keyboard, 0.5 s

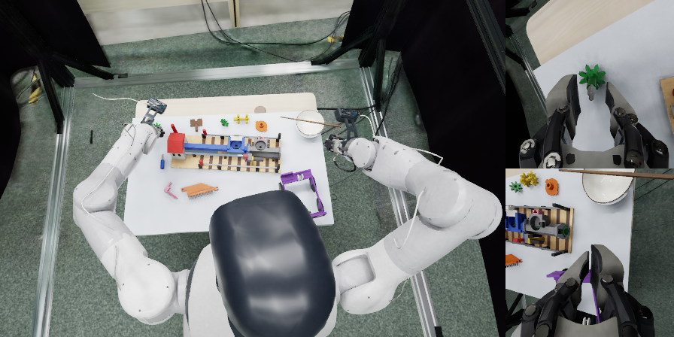R 262 1031 465, -33 78 54, 93 36 4, 0. L -391 1190 605, -4 80 60, 90 30 -33, 30. Camera 1235, 0 94 34, 100 0 0

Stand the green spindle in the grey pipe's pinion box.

L> f4 w2 x1
